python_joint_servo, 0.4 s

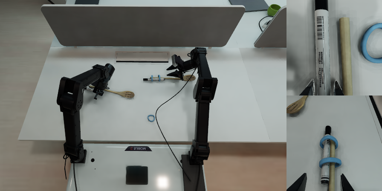R joints -3 151 140 -86 -60 -98, 494 -184 89, -2 86 -50, 100 1 -2, 37. L joints -18 120 86 -56 -24 -91, 391 250 17, 9 37 -92, 96 -28 -2, 23. Camera -154 -35 966, 48 1 -88, 1 -100 0
right.servo_j([-0.053, 2.627, 2.451, -1.493, -1.044, -1.703])
right.gripper.move(0.037)
left.servo_j([-0.306, 2.100, 1.504, -0.969, -0.410, -1.585])
left.gripper.move(0.023)

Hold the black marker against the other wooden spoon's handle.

right.servo_j([0.063, 2.392, 2.016, -1.033, -1.040, -1.406])
left.servo_j([-0.390, 1.974, 1.416, -0.954, -0.445, -1.554])
left.gripper.move(0.022)
